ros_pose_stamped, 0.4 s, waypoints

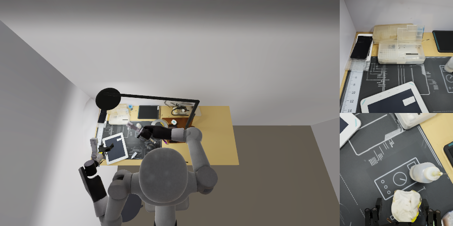R 367 212 64, 27 31 -91, 85 -52 7, 69. L 250 455 154, 68 -3 -73, -1 -100 4, 69. Camera 79 -25 1312, 35 -2 -94, -2 -100 1
right_pose: {position: {x: 0.3671, y: 0.2123, z: 0.0644}, orientation: {x: -0.849, y: -0.485, z: -0.198, w: 0.069}}
right_gripper: {position: 0.0687}
left_pose: {position: {x: 0.2497, y: 0.4554, z: 0.1543}, orientation: {x: 0.931, y: 0.004, z: 0.364, w: 0.019}}
left_gripper: {position: 0.0694}

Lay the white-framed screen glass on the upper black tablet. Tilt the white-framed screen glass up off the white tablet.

right_pose: {position: {x: 0.3338, y: 0.2389, z: 0.0829}, orientation: {x: -0.694, y: -0.643, z: -0.321, w: 0.044}}
right_gripper: {position: 0.0694}
left_pose: {position: {x: 0.2468, y: 0.4659, z: 0.1427}, orientation: {x: 0.943, y: 0.170, z: 0.284, w: -0.037}}
